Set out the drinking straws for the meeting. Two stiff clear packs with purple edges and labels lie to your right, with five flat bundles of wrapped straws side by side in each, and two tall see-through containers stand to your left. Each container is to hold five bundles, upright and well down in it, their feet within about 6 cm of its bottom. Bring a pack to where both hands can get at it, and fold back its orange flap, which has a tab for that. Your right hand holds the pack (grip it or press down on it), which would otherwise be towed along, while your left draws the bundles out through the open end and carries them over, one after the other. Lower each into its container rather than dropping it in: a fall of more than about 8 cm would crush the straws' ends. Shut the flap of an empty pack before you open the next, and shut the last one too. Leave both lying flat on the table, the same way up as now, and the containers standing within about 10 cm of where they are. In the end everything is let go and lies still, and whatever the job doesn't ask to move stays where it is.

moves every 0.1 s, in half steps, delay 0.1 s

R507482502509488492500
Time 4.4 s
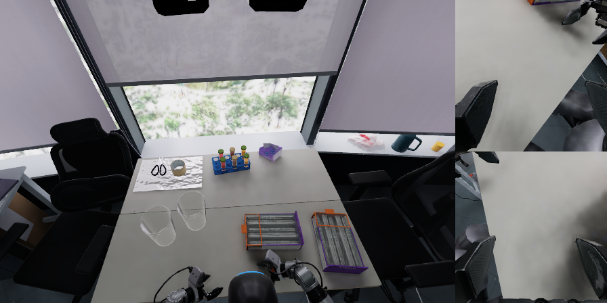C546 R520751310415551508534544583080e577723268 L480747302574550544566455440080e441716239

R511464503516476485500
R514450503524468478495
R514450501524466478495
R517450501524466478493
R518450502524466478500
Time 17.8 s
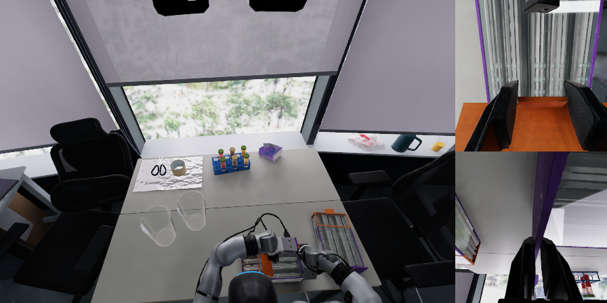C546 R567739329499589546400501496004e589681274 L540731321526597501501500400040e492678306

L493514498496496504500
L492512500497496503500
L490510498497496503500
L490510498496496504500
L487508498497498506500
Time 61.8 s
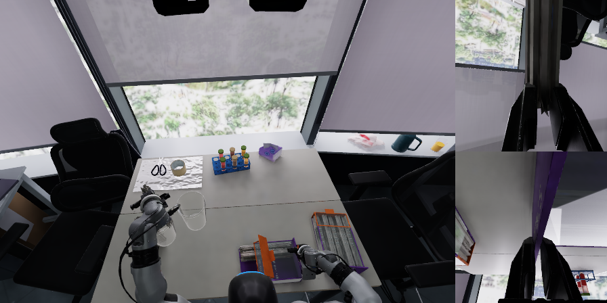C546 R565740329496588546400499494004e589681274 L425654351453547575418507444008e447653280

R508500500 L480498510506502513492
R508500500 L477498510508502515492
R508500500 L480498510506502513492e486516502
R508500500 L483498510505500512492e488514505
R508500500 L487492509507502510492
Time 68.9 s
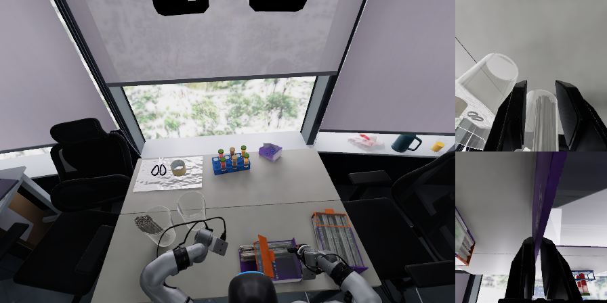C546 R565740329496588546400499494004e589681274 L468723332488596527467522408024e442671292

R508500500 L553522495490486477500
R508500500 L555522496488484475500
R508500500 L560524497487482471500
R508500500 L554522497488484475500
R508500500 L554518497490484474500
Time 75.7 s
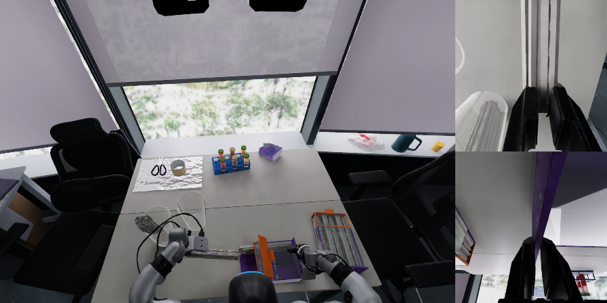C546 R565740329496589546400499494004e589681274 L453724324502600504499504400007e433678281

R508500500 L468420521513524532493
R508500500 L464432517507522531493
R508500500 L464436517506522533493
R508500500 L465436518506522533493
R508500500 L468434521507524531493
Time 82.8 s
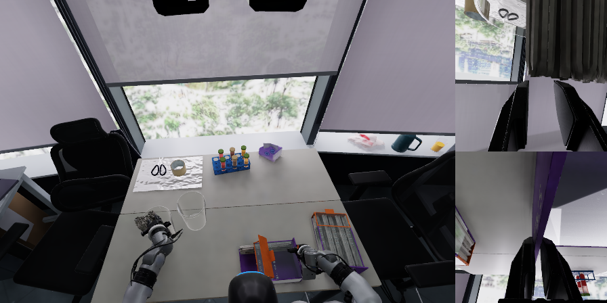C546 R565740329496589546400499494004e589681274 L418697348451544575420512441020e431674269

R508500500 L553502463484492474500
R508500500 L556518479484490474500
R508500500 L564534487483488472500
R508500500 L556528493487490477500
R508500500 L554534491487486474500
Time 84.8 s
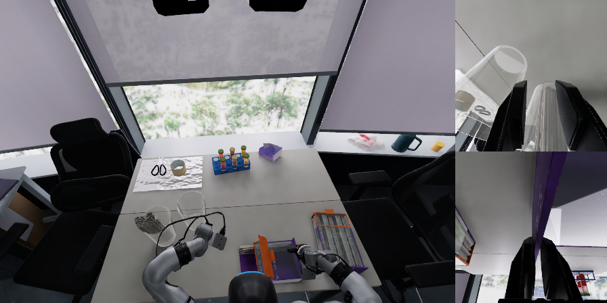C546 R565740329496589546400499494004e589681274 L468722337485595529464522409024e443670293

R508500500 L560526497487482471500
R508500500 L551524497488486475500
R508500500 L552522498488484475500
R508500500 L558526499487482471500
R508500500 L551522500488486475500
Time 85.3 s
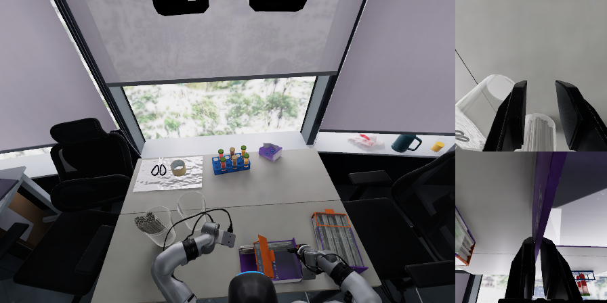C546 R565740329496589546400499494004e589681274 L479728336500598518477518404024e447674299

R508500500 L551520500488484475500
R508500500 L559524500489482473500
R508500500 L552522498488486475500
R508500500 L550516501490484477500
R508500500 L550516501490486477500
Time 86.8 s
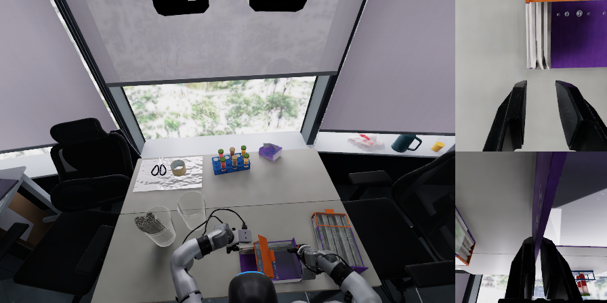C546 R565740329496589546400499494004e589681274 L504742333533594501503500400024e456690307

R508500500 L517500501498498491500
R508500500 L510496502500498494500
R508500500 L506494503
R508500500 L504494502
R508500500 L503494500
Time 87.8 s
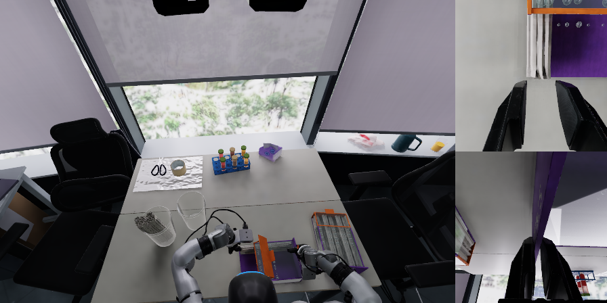C546 R565740329496589546400499494004e589681274 L506742333537593501505499400024e457691307

R508500500
R508500500
R508500500
R508500500
R508500500 L508520500
R508500500 L517540498
R508500500 L523562501
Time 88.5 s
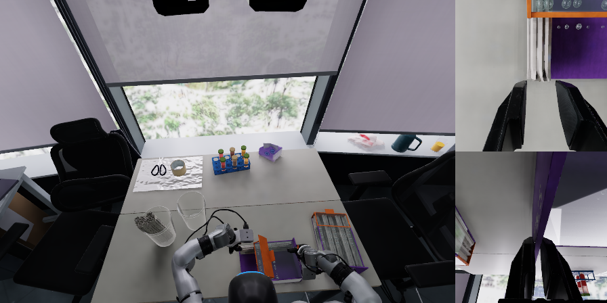C546 R565740329496589546400499494004e589681274 L507743333538593501505499400024e457692307

R508500500 L521572502
R508500500 L510550505500498503476
R508500500 L500526506500498503476
R508500500 L494512500500500503486
R508500500 L494512497500500503493
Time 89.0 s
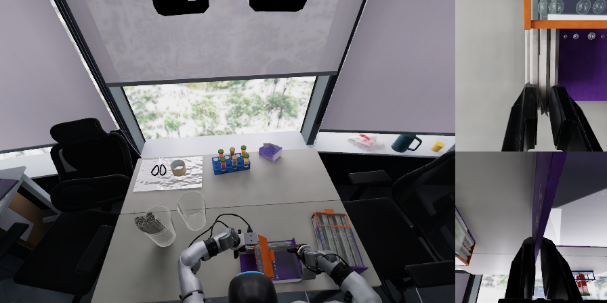C546 R565740329496589546400499494004e589681274 L511752334539592501505499400008e461697308

R508500500 L494510497500500503493
R508500500 L494510497500500503493
R508500500 L479510498
R508500500 L463508495
R508500500 L438508489
R508500500 L416508482497496506493
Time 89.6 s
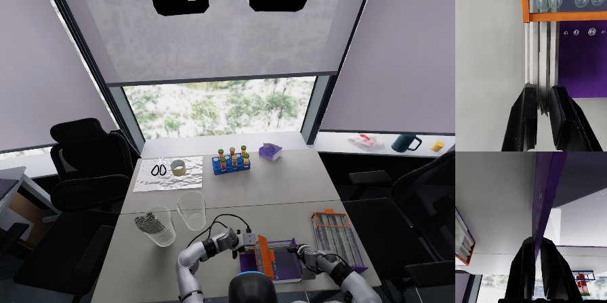C546 R565740329496589546400499494004e589681274 L509752334540592502503501400008e458697307

R508500500 L422508479494498505493
R508500500 L422508476494498505492
R508500500 L418508472494498505492
R508500500 L429506478
R508500500 L429504478
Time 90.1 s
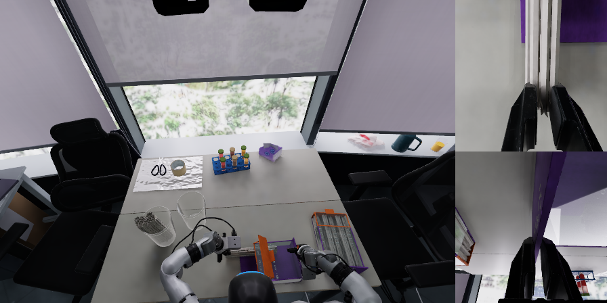C546 R565740329496589546400499494004e589681274 L493752330538592501505500400008e446695300

R508500500 L429504478
R510500502 L436502480
R508500500 L439502477
R508500500 L435502476
R508500500 L439502474
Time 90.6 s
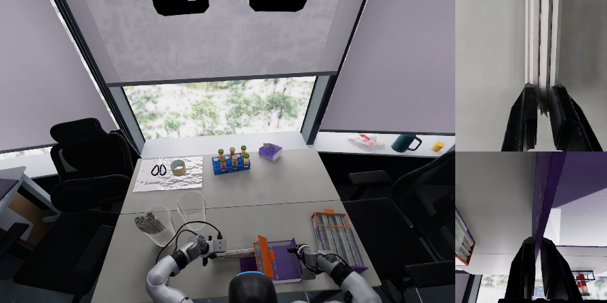C546 R565740329496589546400499494004e589681274 L477752328536593503507501400008e437692292

R508500500 L442500475496504498492e476496459
R508500500 L432498476e478496458
R508500500 L432496481
R508500500 L434464487499500514492
R508500500 L442430490499500525492
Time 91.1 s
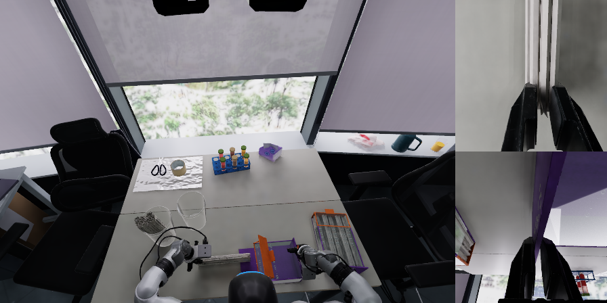C546 R565740329496589546400499494004e589681274 L463752322536593501505499400008e432689283

R508500500 L452396492498500537492
R508500500 L468386491497500541492
R508500500 L472386496499504544492
R508500500 L470388503503506545492
R508500500 L471398516509514540492
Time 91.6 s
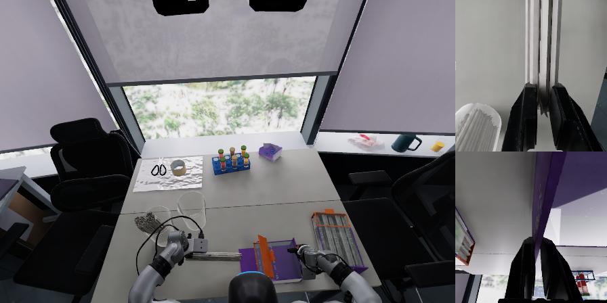C546 R565740329496589546400499494004e589681274 L454730322509600501502501400008e432679281

R508500500 L472406526515522535492
R508500500 L470416527514526533492
R508500500 L468426524510524532492
R508500500 L467436520506522533492
R508500500 L468438521506522533492
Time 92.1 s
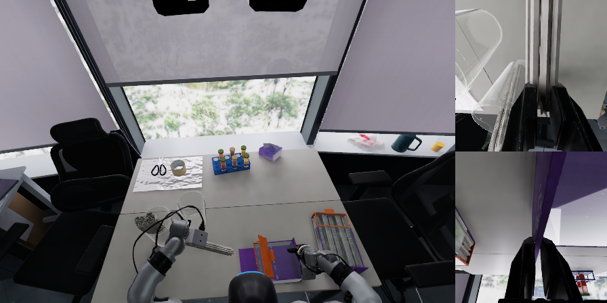C546 R565740329496589546400499494004e589681274 L449706330484597519481516403008e436668280

R508500500 L469432525508524533492
R508500500 L470426530510526532492
R508500500 L470420533513526532492
R508500500 L473416533514526533492
R508500500 L471414534515526532492
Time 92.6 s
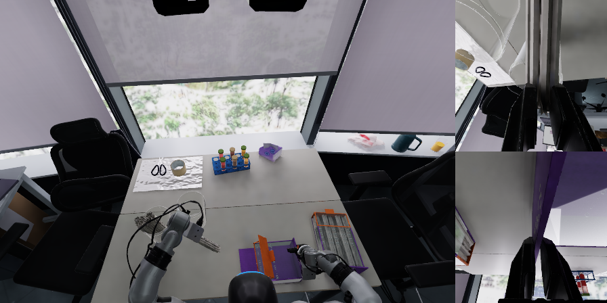C546 R565740329496589546400499494004e589681274 L444689336468588534458519411008e441660280

R508500500 L474410534517528533492
R508500500 L476408536518528532492
R508500500 L480402537520530531492
R508500500 L478404536520528531492
R508500500 L476406536520528531492
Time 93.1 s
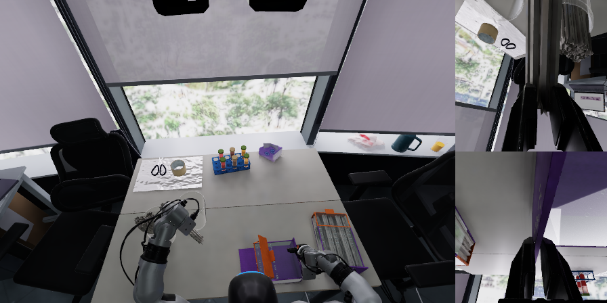C546 R565740329496589546400499494004e589681274 L439670344457573553436517425008e445655281

R508500500 L469420534521526532492
R508500500 L463432534521524535492
R508500500 L453456529520518533492
R508500500 L455470528518512532492
R508500500 L458482522516508526492
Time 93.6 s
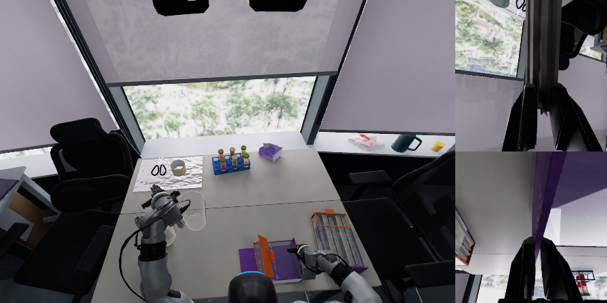C546 R565740329496589546400499494004e589681274 L433656352454553571420510441008e449653283

R508500500 L467490517510506523492
R508500500 L472494514509504519492
R508500500 L478496512508502515492
R508500500 L480498510506502513492
R508500500 L483498510505500512492
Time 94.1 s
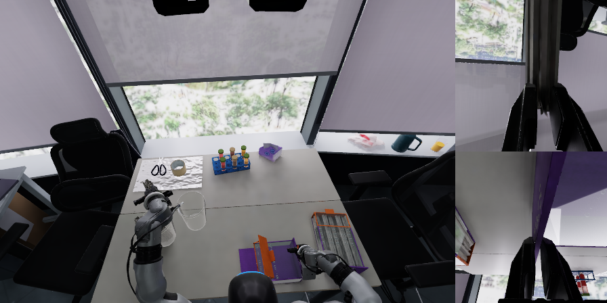C546 R565740329496589546400499494004e589681274 L426654355452540578416504446008e446654282

R508500500 L481500509505500512492
R508500500 L484502509505500512492
R508500500 L485502508502500509492
R508500500 L494502505
R508500500 L496500504
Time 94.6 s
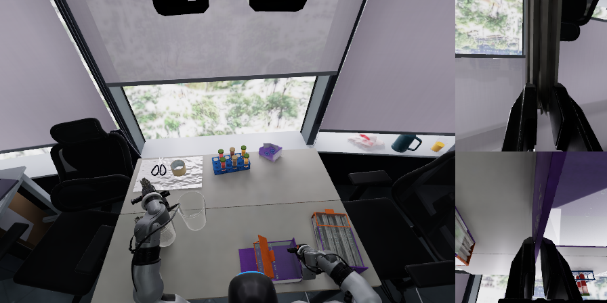C546 R565740329496589546400499494004e589681274 L423654357450534580415500447008e445656281

R508500500 L497500500
R508500500
R508500500
R508500500
R508500500
R508500500
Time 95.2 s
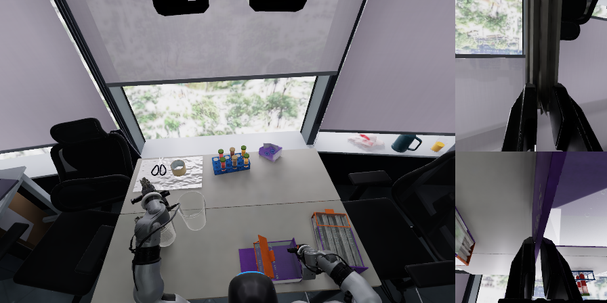C546 R565740329496589546400499494004e589681274 L423654357450534580415499447008e445656281

R508500500
R508500500
R508500500
R508500500
R508500500
R508500500 L500530503
R508500500 L498560504
R508500500 L504572507500502497492
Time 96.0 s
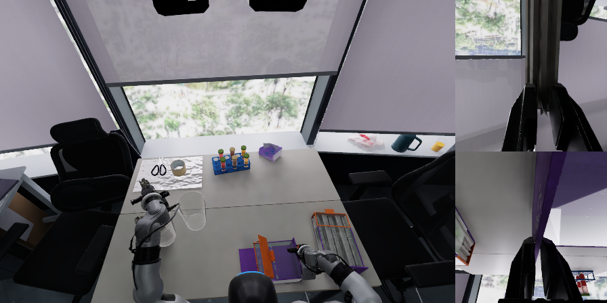C546 R565740329496589546400499494004e589681274 L422657357449534579416499446008e444657281

R508500500 L511568509
R508500500 L509570510
R508500500 L507558507
R508500500 L507558507503504500492
R508500500 L504562507504502499492
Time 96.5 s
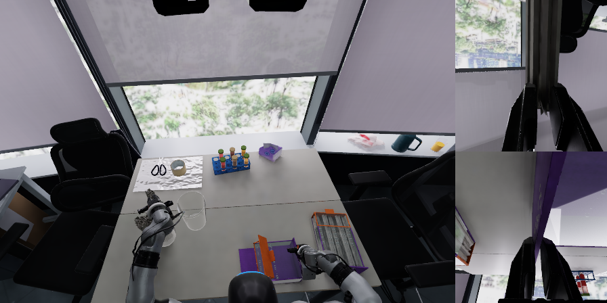C546 R565740329496589546400499494004e589681274 L422674358450536579416499446008e437664278

R508500500 L503548506
R508500500 L505542506
R508500500 L504546507504502499492
R508500500 L498560504
R508500500 L498554504506502497492
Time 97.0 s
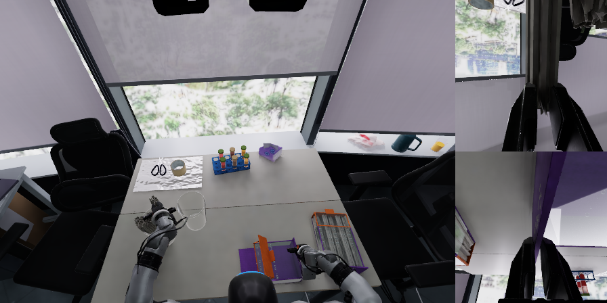C546 R565740329496589546400499494004e589681274 L421688359450538578416499446008e435668278

R508500500 L499546501507502496492
R508500500 L497540500509502495492
R508500500 L496532498507502496492
R508500500 L496526498507502496492
R508500500 L499516499506502497492
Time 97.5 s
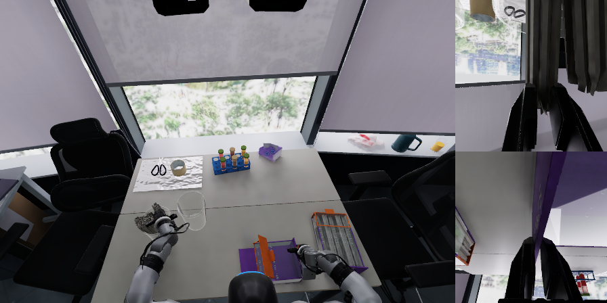C546 R565740329496589546400499494004e589681274 L420700358451538578416503446008e434671278

R508500500 L499510499506500497492
R508500500 L500500500504500499514
R508500500 L501496501506502500513
R508500500 L501494501504502499510
R508500500 L501492501
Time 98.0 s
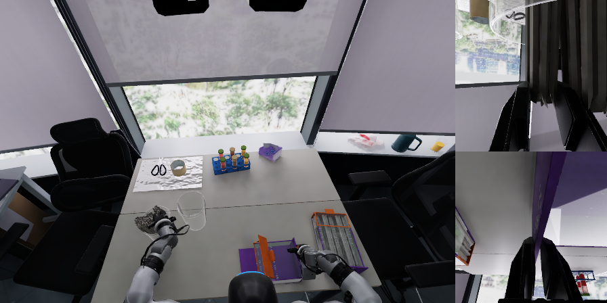C546 R565740329496589546400499494004e589681274 L420702358452538579416504446019e433672278

R508500500 L501494501
R508500500 L501494501
R508500500 L515482478498496491500
R508500500 L531470453494490484500
R508500500 L545466437488488478500
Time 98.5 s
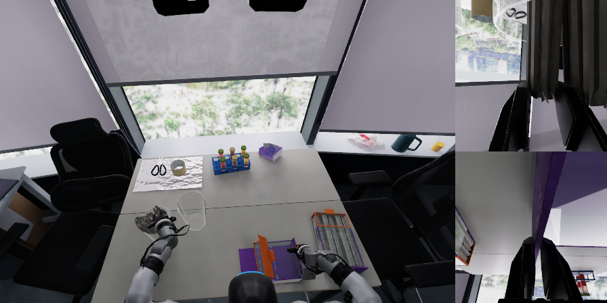C546 R565740329496589546400499494004e589681274 L420700356451538578417506445020e433672277

R508500500 L537484458488494484500
R508500500 L547492463487492482500
R508500500 L557494459485488478500
R508500500 L561492460487488477500
R508500500 L569500469486488475507
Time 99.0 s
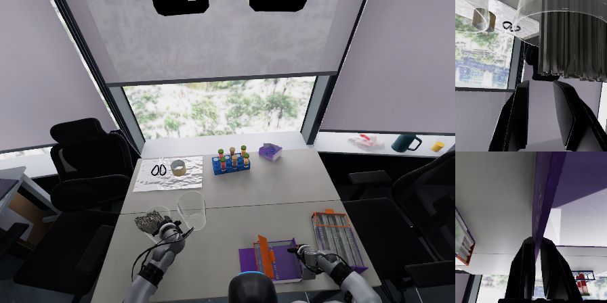C546 R565740329496589546400499494004e589681274 L429696346450552570424513436020e432671273

R508500500 L576510474484486474507
R508500500 L575512478487486474505
R508500500 L573514477487484474505
R508500500 L575514478486482472500
R508500500 L572514481487484474500
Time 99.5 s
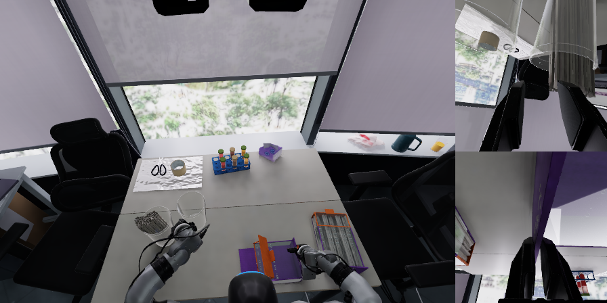C546 R565740329496589546400499494004e589681274 L445698341454567559433518428028e436667279

R508500500 L569516478486482472505
R508500500 L573516477486480472505
R508500500 L570514479486482475500
R508500500 L569516478486482472505
R508500500 L570516476484480471500
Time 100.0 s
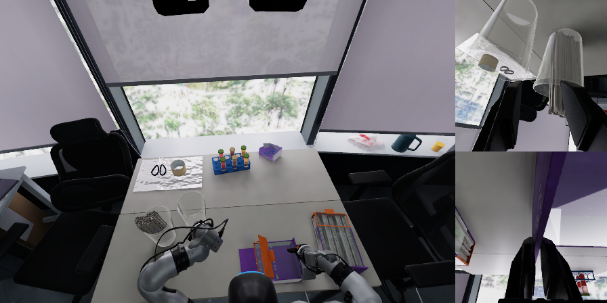C546 R565740329496589546400499494004e589681274 L462701337462579547445521419034e444662288

R508500500 L568512479486480472500
R508500500 L568512479486480472500e548476524
R508500500 L570512479486480472500e550476519
R508500500 L563514480486480475500
R508500500 L563516480484478474508
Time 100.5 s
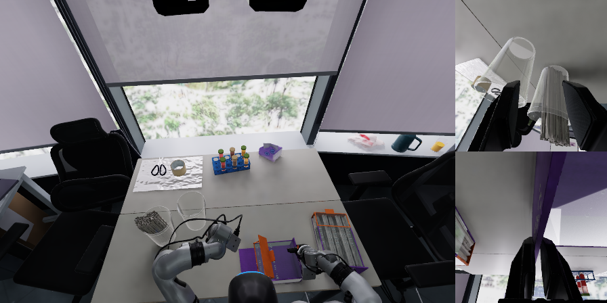C546 R565740329496589546400499494004e589681274 L478704332473590534458521412037e454659294

R508500500 L572512484486478472508
R508500500 L569510483487480474505
R508500500 L572508484487480474505e545496513
R508500500 L573506482487478471500e545496511
R508500500 L567508482487480474500
